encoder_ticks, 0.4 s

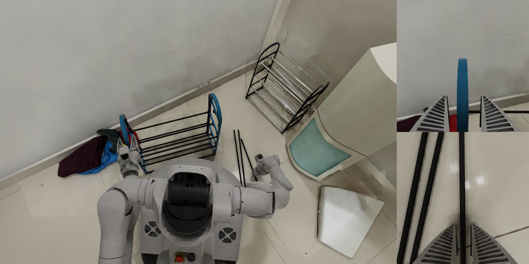R joints -34 -39 -42 -48 30 -39 20, 368 -419 23, 11 4 -99, 31 -95 0, 24. L joints 125 -3 -4 -163 -9 17 18, 331 361 539, 87 35 -34, 37 -93 0, 57. Camera -154 -24 1618, 46 2 -89, 8 -100 2
1666,1604,1567,1499,2389,1599,2275,24,3468,2010,2000,196,1947,2237,2251,57

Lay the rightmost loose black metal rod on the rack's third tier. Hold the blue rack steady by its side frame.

1679,1620,1558,1538,2379,1619,2284,15,3468,2010,2000,196,1947,2237,2251,56
